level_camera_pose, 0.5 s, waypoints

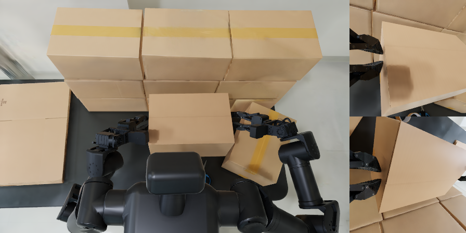R 277 1067 389, -64 66 40, -2 -53 85, 18. L -105 1066 374, 48 71 52, 3 57 -82, 18. Camera 1444, 2 94 35, 100 -2 0
R569767347436566540498447585018 L474766343548571552503557418018

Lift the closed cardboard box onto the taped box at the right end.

R572765346436566540499447585018 L481766344552570549501557418018
